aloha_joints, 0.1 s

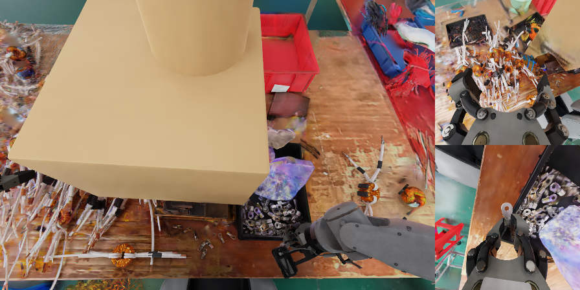R joints -10 -20 -28 -123 -65 -39 35, 195 -212 89, -11 23 -97, 91 42 0, 12. L joints 103 -54 -145 -120 11 -32 -80, 351 447 393, 75 -31 -59, -37 -93 2, 121. Camera 197 24 802, 42 -1 -91, 0 -100 1
[1.790, -0.945, -2.528, -2.099, 0.195, -0.550, -1.398, 1.00, -0.174, -0.350, -0.495, -2.155, -1.136, -0.681, 0.604, 0.10]

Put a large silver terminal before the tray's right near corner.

[1.790, -0.945, -2.528, -2.099, 0.195, -0.550, -1.398, 1.00, -0.195, -0.237, -0.523, -2.181, -1.207, -0.651, 0.555, 0.00]
